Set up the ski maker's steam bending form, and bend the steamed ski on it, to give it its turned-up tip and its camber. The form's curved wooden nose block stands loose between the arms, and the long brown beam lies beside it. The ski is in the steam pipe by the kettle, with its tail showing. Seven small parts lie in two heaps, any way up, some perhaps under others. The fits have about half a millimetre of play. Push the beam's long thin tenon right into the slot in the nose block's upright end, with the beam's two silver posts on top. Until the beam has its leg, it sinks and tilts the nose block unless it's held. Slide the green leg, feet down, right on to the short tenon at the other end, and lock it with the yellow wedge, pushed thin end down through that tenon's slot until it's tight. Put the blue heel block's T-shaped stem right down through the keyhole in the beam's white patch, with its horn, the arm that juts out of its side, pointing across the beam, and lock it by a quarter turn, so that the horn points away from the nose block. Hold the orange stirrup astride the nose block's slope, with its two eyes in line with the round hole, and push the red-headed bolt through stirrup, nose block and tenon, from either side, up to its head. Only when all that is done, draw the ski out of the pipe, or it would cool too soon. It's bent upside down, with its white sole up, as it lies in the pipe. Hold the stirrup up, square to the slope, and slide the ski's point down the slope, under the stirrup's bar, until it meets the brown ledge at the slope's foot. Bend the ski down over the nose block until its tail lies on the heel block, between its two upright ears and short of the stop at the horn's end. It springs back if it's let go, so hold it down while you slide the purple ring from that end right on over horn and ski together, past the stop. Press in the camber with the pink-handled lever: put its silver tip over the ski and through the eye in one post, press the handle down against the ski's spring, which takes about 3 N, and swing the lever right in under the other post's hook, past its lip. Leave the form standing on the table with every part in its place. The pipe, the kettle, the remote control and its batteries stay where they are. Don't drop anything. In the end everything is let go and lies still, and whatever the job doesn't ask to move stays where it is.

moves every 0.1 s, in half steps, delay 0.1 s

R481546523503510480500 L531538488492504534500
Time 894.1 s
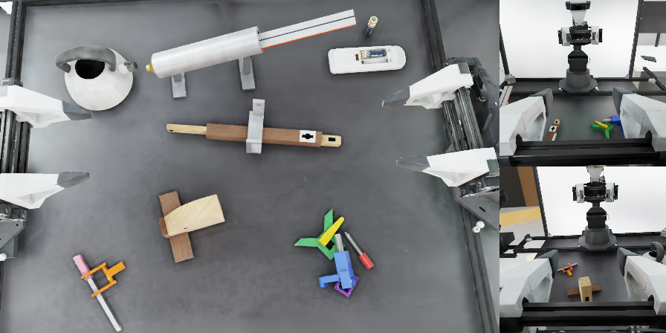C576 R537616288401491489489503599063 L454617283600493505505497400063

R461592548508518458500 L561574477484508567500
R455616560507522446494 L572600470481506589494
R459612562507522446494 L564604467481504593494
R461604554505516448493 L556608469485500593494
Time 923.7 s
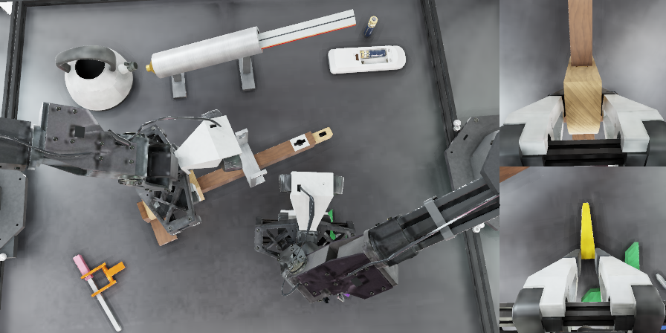C576 R521692277505585552600498494014 L470677283512599505539500408030

R510520509
R512520509
R508512504
R504508502
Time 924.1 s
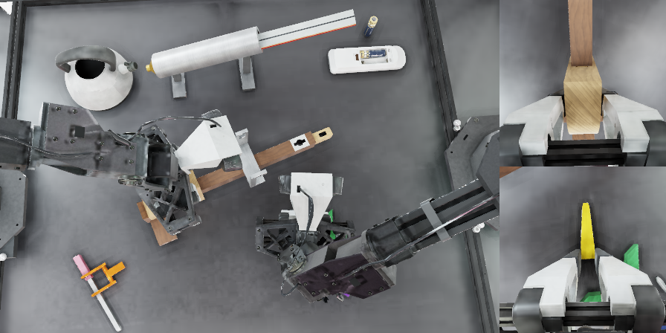C576 R522694278506585553600496494014 L470677283512599505539500408030

R502504502
hold
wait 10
R500500498500500502515
R502500498500500502515
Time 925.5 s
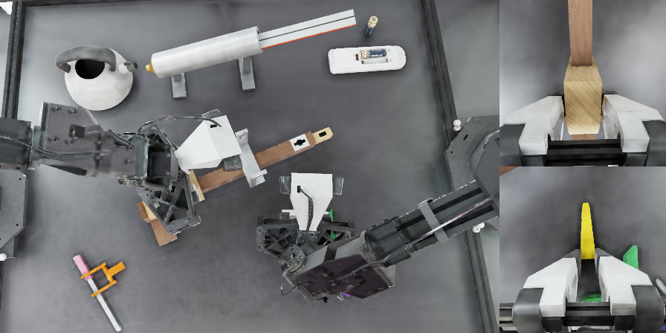C576 R522695278506584553600496494016 L470677283512599505539500408030

R500498500500500502512
hold
hold
hold
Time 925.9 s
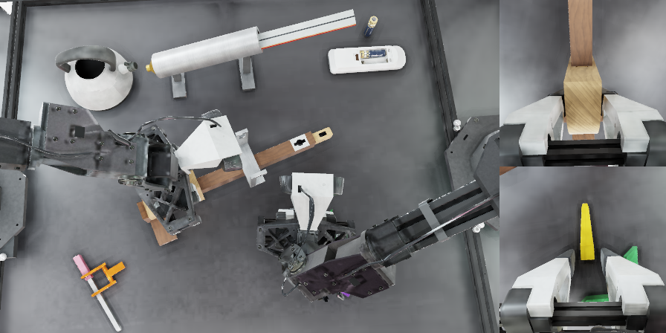C576 R522695278506584553600496494027 L470677283512599505539500408030

hold
R489466487498500504500
R477432475496498508500
R488422457484498497500
R505430444475500485500
R524442425458498470511
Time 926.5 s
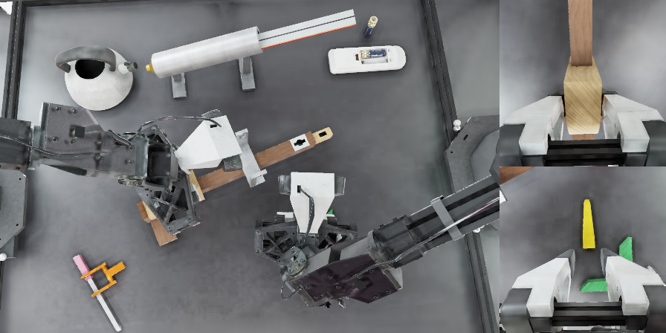C576 R522685273509587548600492495027 L470677283512599505539500408030

R535446412446496459511
R535452416444494461513
R532456428448494465508
R523466447461496476500
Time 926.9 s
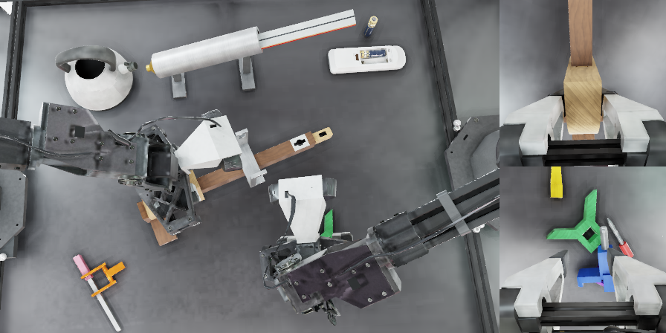C576 R529678259531592522594467507044 L470677283512599505539500408030

R514470463471498484500
R503480478482500493500
R497484490490500499500
R492488496
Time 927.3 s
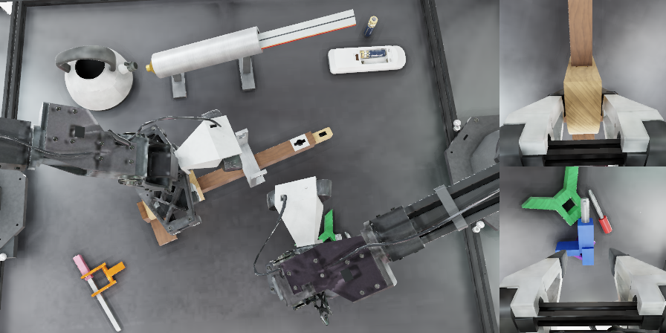C576 R532676255539591512591460512044 L470677283512599505539500408030

R490488495
R490488497
R492488498
R494490500
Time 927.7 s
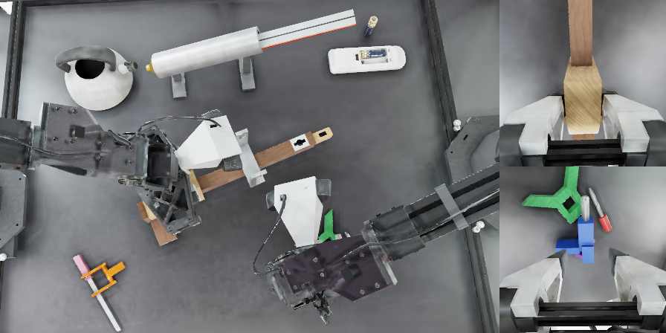C576 R532675255538592511591461513044 L470677283512599505539500408030

R494494500
R496498498
hold
hold
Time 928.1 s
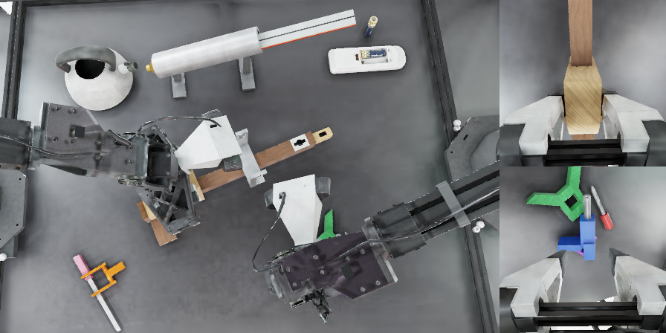C576 R531674255537592511591462513044 L470677283512599505539500408030

hold
R524536507500502498491
R547574515500504496491
R541578512500504498494
R528564508498502502500
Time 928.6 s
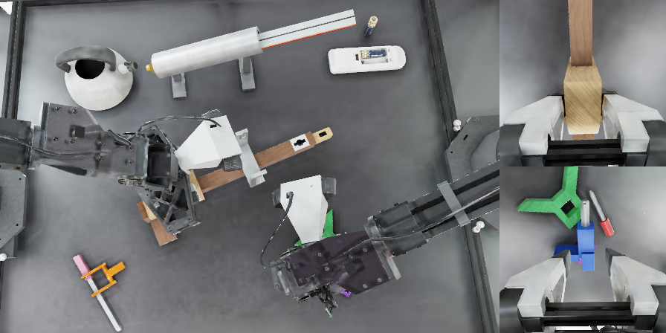C576 R535682256537592510592462512036 L470677283512599505539500408030

R516542503
R514532503
R514526503
R512524503
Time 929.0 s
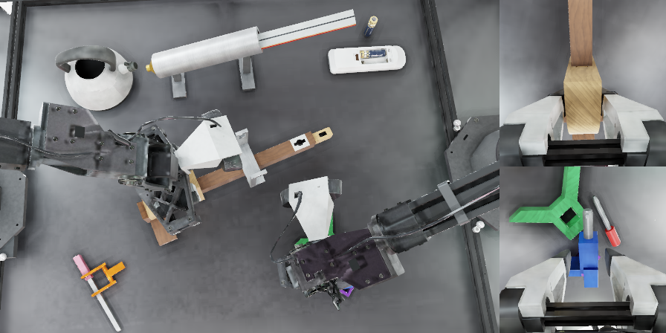C576 R536687256535593508593464512036 L470677283512599505539500408030

R512520503
R512518503
R512516503
R512516503
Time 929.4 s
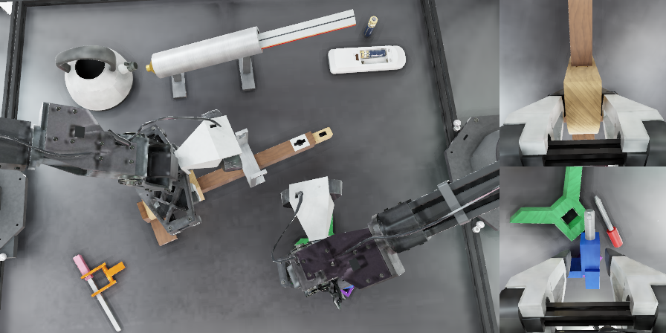C576 R536688256535593508593464512036 L470677283512599505539500408030

R508512502
R506508500
R504504500
hold
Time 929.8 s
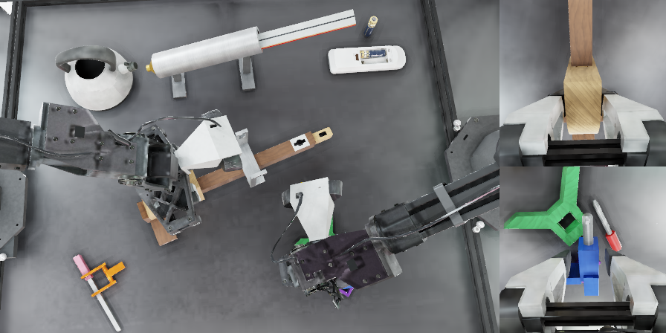C576 R537689257536593508592463511036 L470677283512599505539500408030

R500502500500500500464
R502502500500500500464
R500500500500500500478
R500500500500500500481
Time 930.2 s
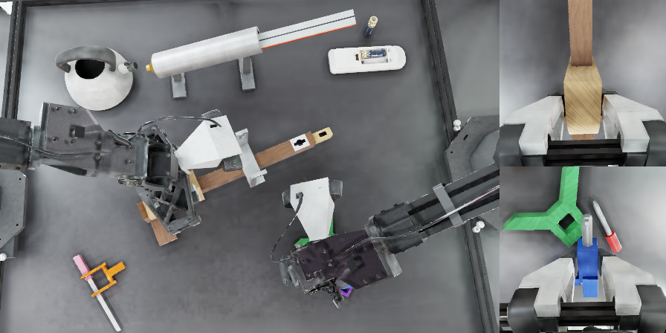C576 R537690257536593508592463511020 L470677283512599505539500408030

R500500500500500500481
R500500500500500500481
R492478498498500504490
R484458493498500508490
R492440496500500504490
R498428498500500500490
R498446500
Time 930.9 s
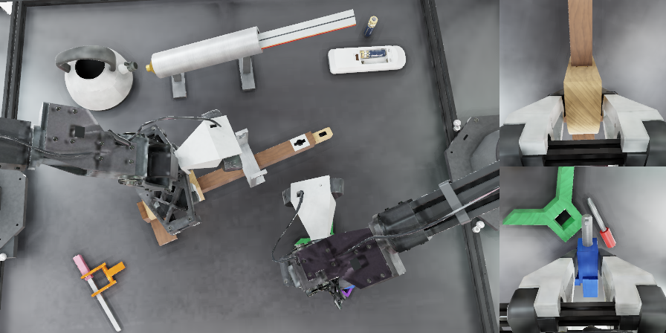C576 R538684257538592509591461512020 L470677283512599505539500408030

R494466498
R490480495
R488482495498500506490
R488482495498500506490
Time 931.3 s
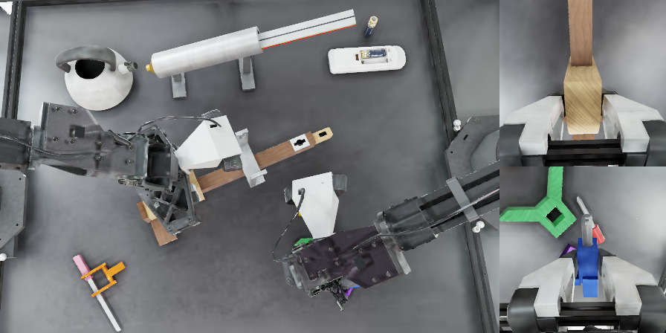C576 R538682257539591510591460512020 L470677283512599505539500408030

R488482495498500506490
R492486498
R496492498
hold
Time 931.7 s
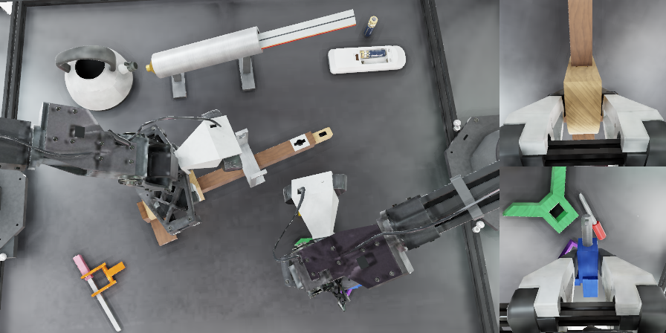C576 R537680257537592509592462512020 L470677283512599505539500408030

hold
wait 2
R453518487489502509490
R405536473479502521490
R388550466475500525490
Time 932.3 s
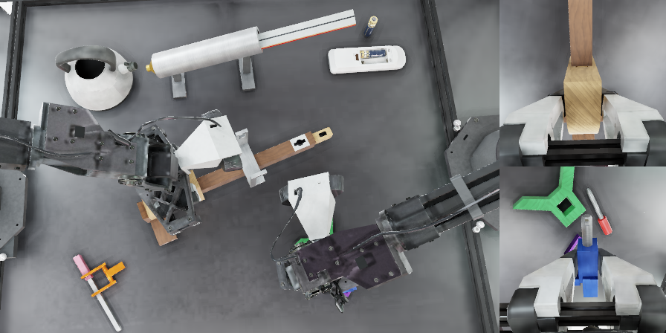C576 R530680254531595503594469514020 L470677283512599505539500408030

R392552466475500525490
R422550470479498519490
R445548477485498513490
R470542490492498508490
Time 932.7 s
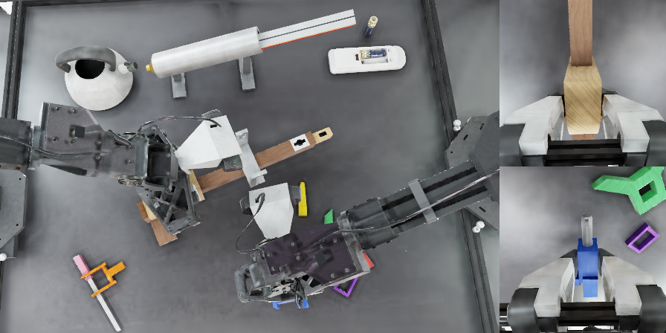C576 R515687248518598491597484518020 L470677283512599505539500408030

R486536497
R492528502
R496526504
R500520504
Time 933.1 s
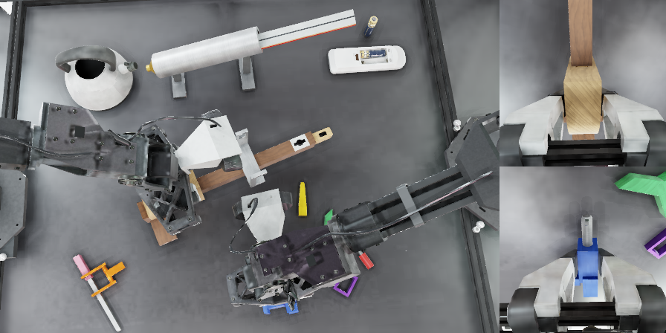C576 R513691247516598489597487519020 L470677283512599505539500408030

R500516504
R500514504
R500514504
R500514506
R500510504
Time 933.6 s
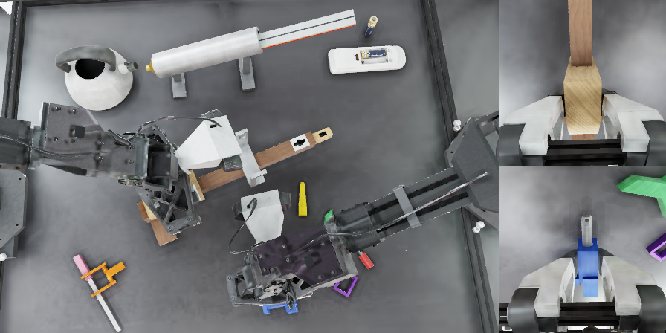C576 R513692248516598489597486519020 L470677283512599505539500408030

R500506502
hold
hold
hold
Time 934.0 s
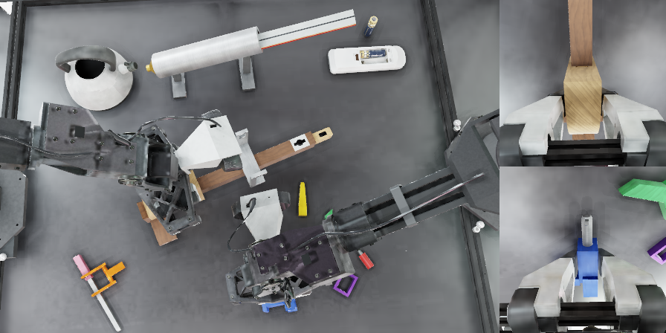C576 R513693248516598489597486519020 L470677283512599505539500408030

hold
R500500500500500500514
R500500500500500500514
R500500500500500500512
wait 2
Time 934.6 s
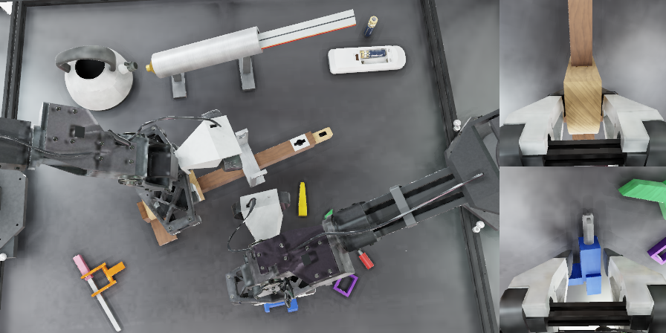C576 R513693248516598489597486519032 L470677283512599505539500408030

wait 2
R510466495500498500500
R519434487502494502500
R538432494523484511500
R556448501545478521500
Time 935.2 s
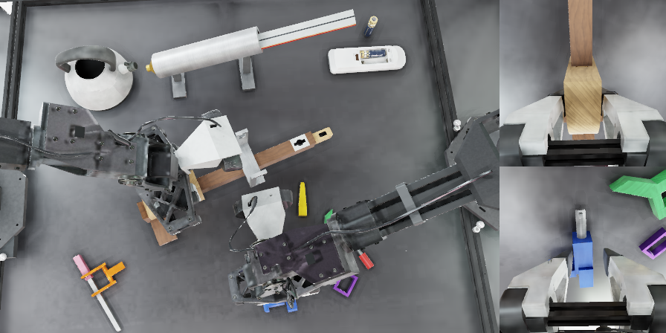C576 R515687248516599494597486520032 L470677283512599505539500408030

R575470512560468529506
R583480523568458536506
R580486532568448542507
R578488534566442544500
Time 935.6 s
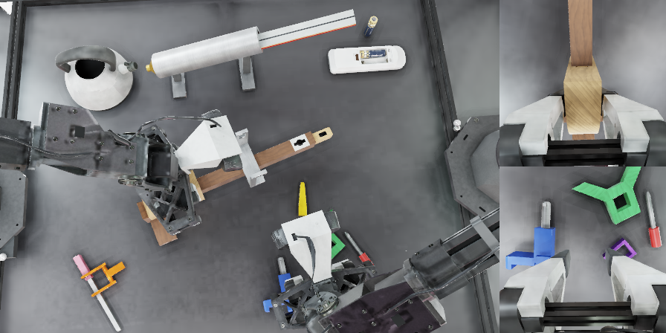C576 R529684251494594533593493537039 L470677283512599505539500408030

R562494533554442539505
R552498533544444532500
R529494526531458526500
R511490517519472519500
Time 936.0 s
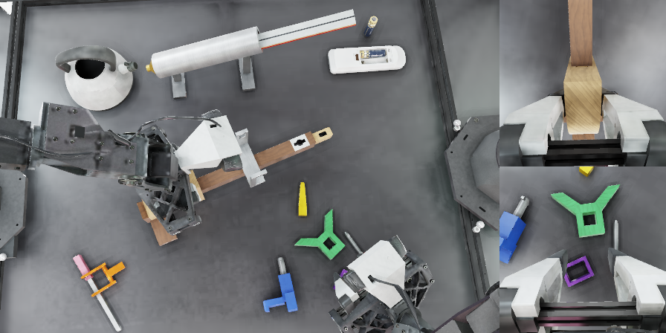C576 R539684255462578550578497563043 L470677283512599505539500408030

R501490510509486513500
R500492506506492506500
R502496504504496502500
R504498504
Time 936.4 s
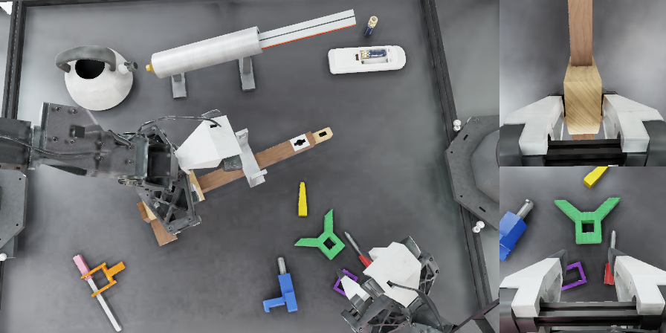C576 R539684257456574551575499566043 L470677283512599505539500408030

R506498502
R504496500
R504498502
hold
hold
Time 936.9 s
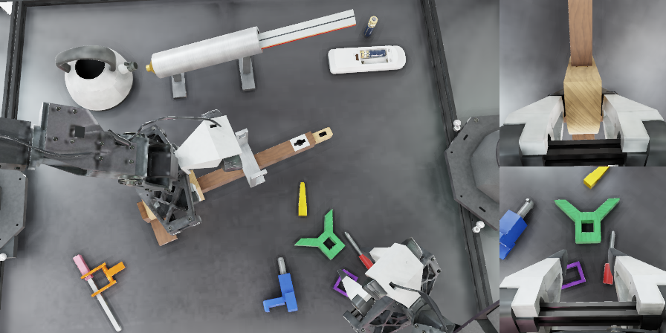C576 R540683257455574551574498567043 L470677283512599505539500408030

hold
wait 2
R484528529488502491500
R471556558479504483500
R465558556481504487500
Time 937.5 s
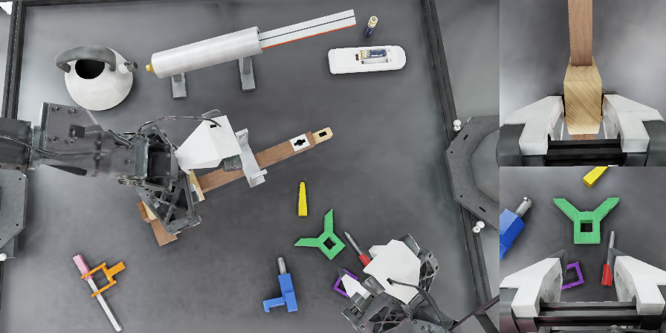C576 R538687260458578547573499568043 L470677283512599505539500408030

R468548536486502495500
R481536513494496498500
R491530510
R493524512
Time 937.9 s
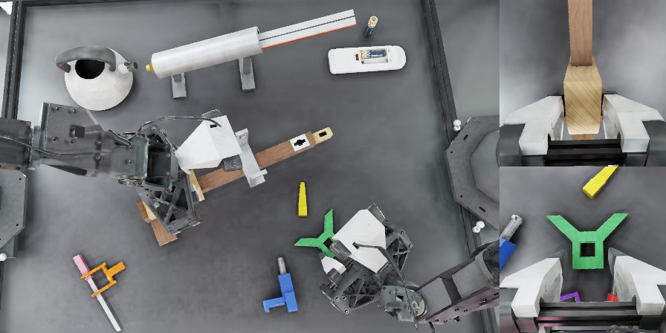C576 R533693264459581541573502568043 L470677283512599505539500408030

R493520510500502500500
R496518508
R498514506
R500512508
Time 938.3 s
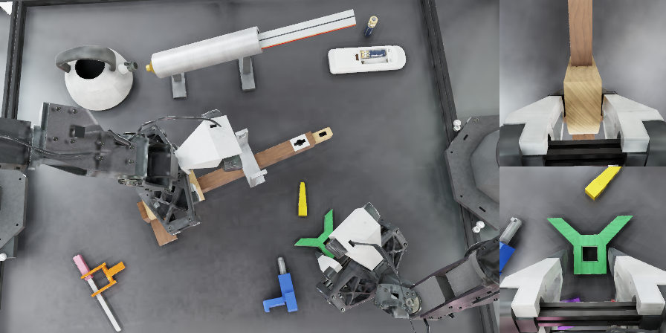C576 R532694265458581541573503568043 L470677283512599505539500408030

R502510508
R502510508
R502510508
R502508504
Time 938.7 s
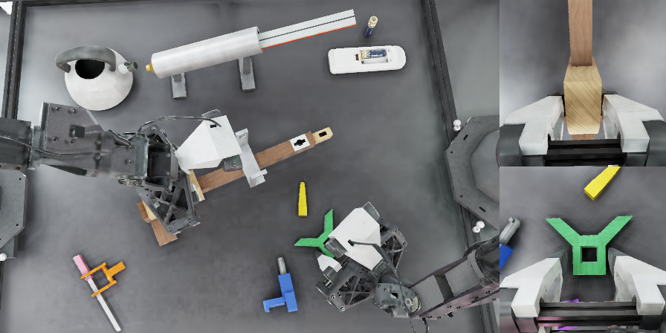C576 R532695265459581541574503568043 L470677283512599505539500408030

R500504504
hold
hold
R500502502500500498460
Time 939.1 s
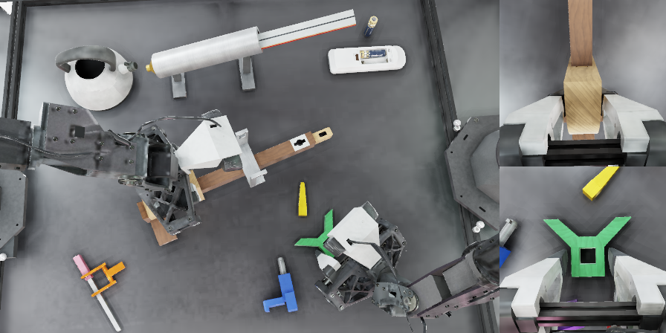C576 R532695265459581542574503567043 L470677283512599505539500408030

R500502502500500498460
R500500498500500500467
R500500498500500500467
R500502498500500500467
R498482494498500502490
R495464488496498506490
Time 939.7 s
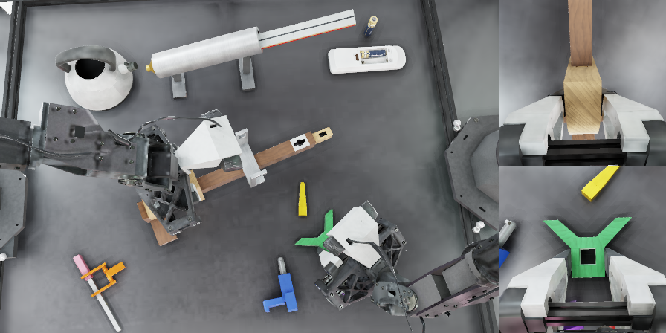C576 R532695266460581542574502567033 L470677283512599505539500408030

R493446488496500506490
R493432486496498506490
R497430490
R498432492500498502490
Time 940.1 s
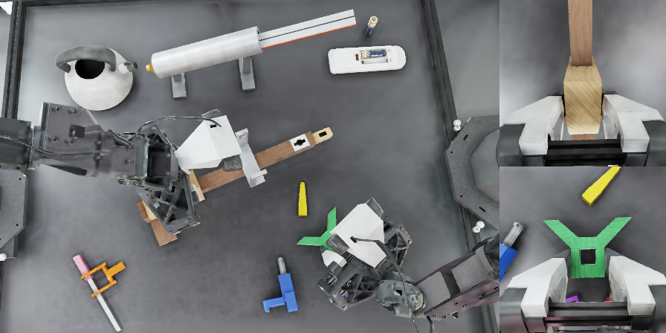C576 R533687265460582541574503567033 L470677283512599505539500408030

R500448494
R500460494500500502490
R496472492
R495478490
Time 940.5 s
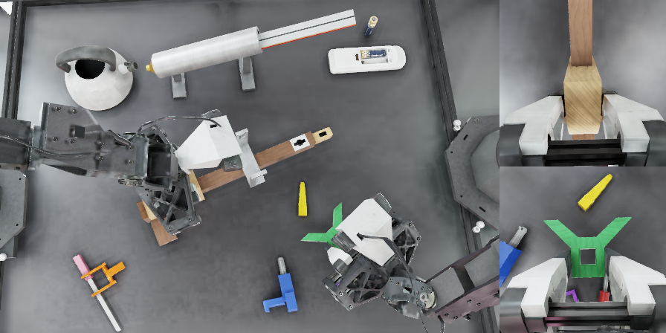C576 R534682266461582543575500567033 L470677283512599505539500408030

R493482490
R493484490
R493484490
R493482490
R494486492
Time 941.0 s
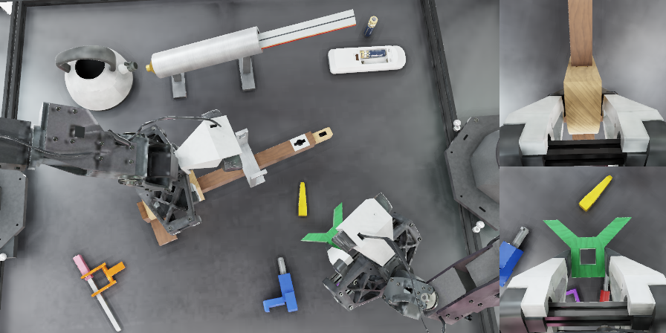C576 R533681266461582542575502566033 L470677283512599505539500408030

R496492494
R498496496
hold
hold
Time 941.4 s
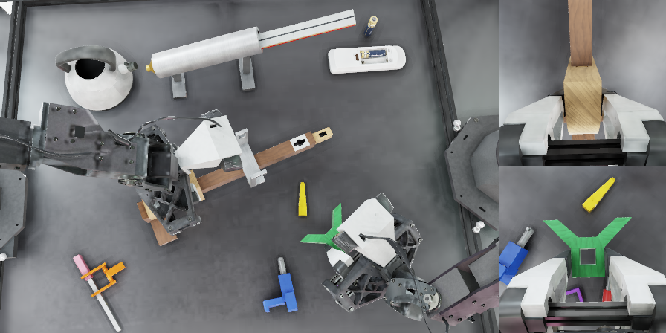C576 R533680265460581542574502567033 L470677283512599505539500408030

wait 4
R529488528485522481490
R559478555468546464490
R578480566454562453490
R587492561451564451490
R588502545447562453490
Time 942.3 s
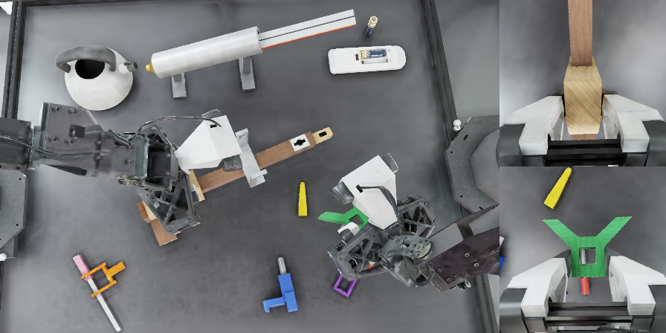C576 R544676274491595528589495545033 L470677283512599505539500408030

R588506535444562457490
R575508528440564467490
R563508523439564475490
R545510523439566483490
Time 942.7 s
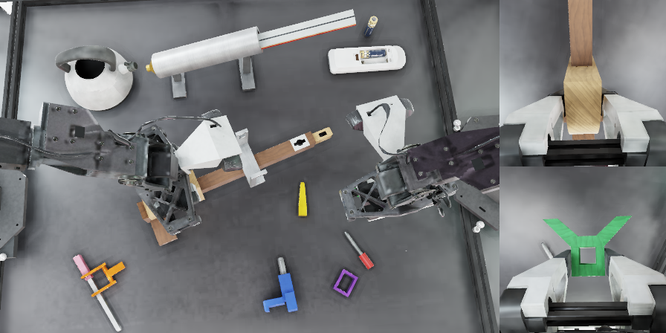C576 R555676281515599492598486514033 L470677283512599505539500408030

R535512522441568487490
R519514523440572493490
R509514523440574499490
R492514528444576507490
